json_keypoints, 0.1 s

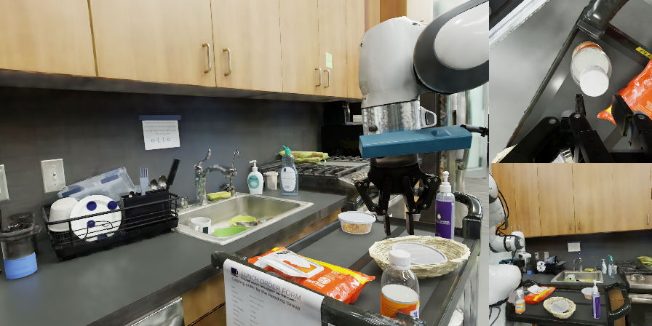R 250 199 188, -5 -5 -100, 62 78 -7, 32. Camera -110 636 377, 92 -39 -12, -39 -92 -6
{"arm": {"points": [255.3, 204.8, 307.5, 233.6, 178.2, 189.6, 266.2, 218.9, 186.0]}}

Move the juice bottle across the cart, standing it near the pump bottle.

{"arm": {"points": [245.8, 201.5, 292.9, 228.5, 181.8, 173.0, 262.2, 221.0, 172.9]}}
